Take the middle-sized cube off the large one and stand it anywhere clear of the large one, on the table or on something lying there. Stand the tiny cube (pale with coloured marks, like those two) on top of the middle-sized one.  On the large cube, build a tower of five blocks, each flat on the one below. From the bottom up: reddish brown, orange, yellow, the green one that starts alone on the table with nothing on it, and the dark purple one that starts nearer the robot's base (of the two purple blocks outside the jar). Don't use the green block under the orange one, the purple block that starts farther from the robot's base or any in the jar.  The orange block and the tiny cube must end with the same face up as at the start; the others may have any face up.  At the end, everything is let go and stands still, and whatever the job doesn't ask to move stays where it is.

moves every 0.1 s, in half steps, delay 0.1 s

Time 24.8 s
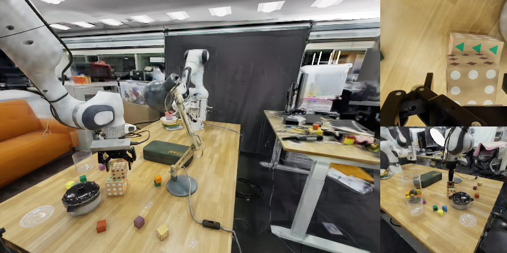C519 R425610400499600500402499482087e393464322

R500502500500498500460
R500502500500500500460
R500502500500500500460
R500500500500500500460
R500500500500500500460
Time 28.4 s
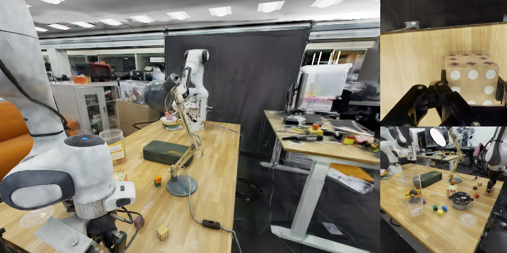C519 R447627326499600500409499541054e411460303

hold
hold
hold
hold
R498504499
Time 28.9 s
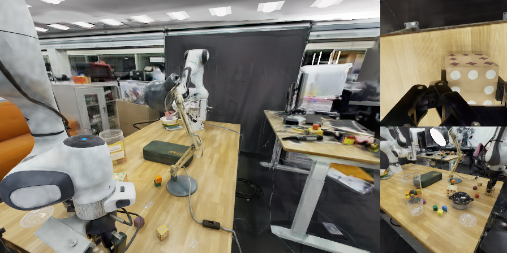C519 R447627326499600500410499543054e411460303

R500508500
R501508498
R501508498
R502506501498500499533
R502504501500500500533
R503502503500500500533
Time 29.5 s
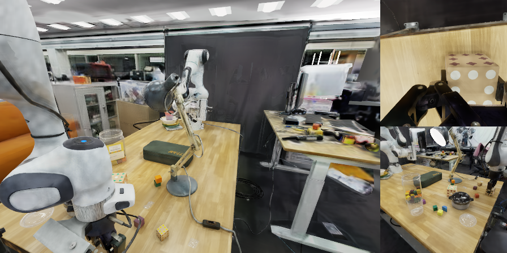C519 R447628326499600500410499543061e412461304

R501500503500500500526
R501484503500500500517
R502470501500500500508
R500444500
R498422499
